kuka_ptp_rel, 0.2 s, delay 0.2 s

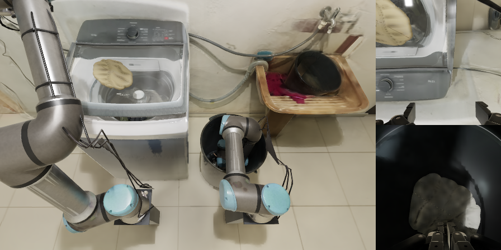R joints 82 17 81 -182 -93 -18, 433 -235 46, -11 -3 -99, -18 98 -1, 9. L joints 109 -77 51 -97 -101 17, 617 594 1254, 57 -2 -82, 2 100 0, 87. Camera -125 49 1681, 49 -1 -87, 0 -100 1

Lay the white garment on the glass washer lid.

R: PTP_REL {A1 0.03, A2 -3.72, A3 4.55, A4 -0.79, A5 0.00, A6 0.03}
R: GRIP(0.2)
L: GRIP(87.6)
